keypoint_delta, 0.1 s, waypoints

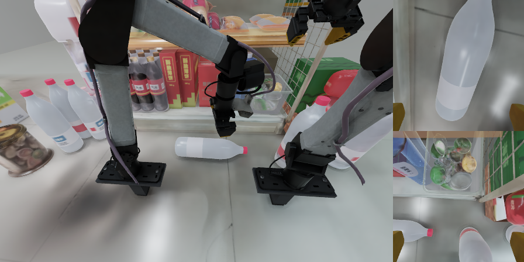R 333 99 495, 3 86 51, 100 0 -6, 94. L 75 335 416, -2 98 22, 12 22 -97, 89. Camera 549, -2 67 74, 100 4 0

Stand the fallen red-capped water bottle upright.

R500500500495500500504500500 L530523491489503501501495510
